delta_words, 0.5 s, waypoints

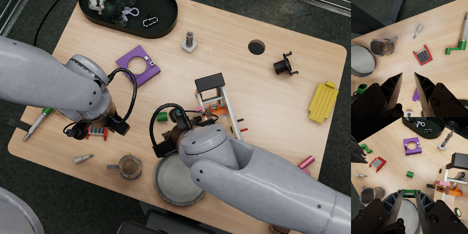R -1 820 214, -24 87 43, 89 2 45, 23. L -150 822 239, 8 100 4, -81 4 59, 26. Camera 937, 0 96 29, 100 0 0

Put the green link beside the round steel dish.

R left 33 down 39 away 11 tipaway 2 tipright 1 close 23 L left 61 down 7 away 7 tipaway 3 ccw 2 tipleft 5
